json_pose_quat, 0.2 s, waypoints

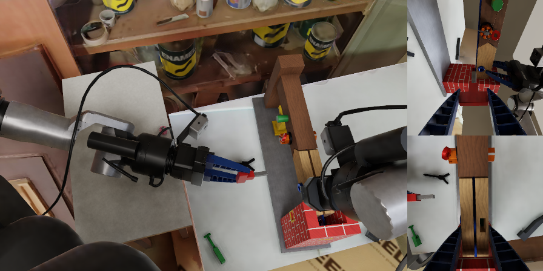R 418 -69 150, 16 22 -96, 76 -65 -2, 40. L 353 63 110, 52 -85 -4, 8 0 100, 44. Camera 152 -21 775, 29 28 -91, 69 -72 0
{"right": {"position": [0.418, -0.069, 0.150], "rotation": [0.067, -0.899, -0.415, -0.122], "gripper": 0.040}, "left": {"position": [0.353, 0.063, 0.110], "rotation": [0.673, 0.687, 0.221, 0.164], "gripper": 0.044}}

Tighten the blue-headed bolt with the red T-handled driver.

{"right": {"gripper": 0.000}, "left": {"position": [0.360, 0.015, 0.122], "rotation": [0.722, 0.639, 0.239, 0.113], "gripper": 0.000}}
